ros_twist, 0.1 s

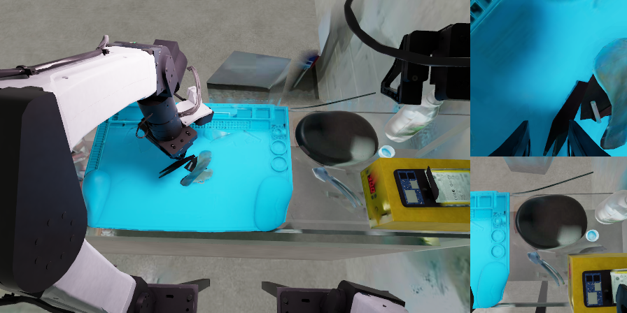R 275 -225 303, 46 1 -89, -1 -100 -2, 98. L 305 142 39, -6 1 -100, -64 -77 3, 28. Camera 64 5 550, 41 1 -91, 3 -100 0

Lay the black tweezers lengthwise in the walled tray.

right_twist: {linear: {x: 0.000, y: 0.000, z: 0.000}, angular: {x: 0.00, y: 0.00, z: 0.00}}
right_gripper: {position: 0.098}
left_twist: {linear: {x: -0.036, y: 0.003, z: 0.002}, angular: {x: -0.01, y: 0.00, z: -0.23}}
left_gripper: {position: 0.028}
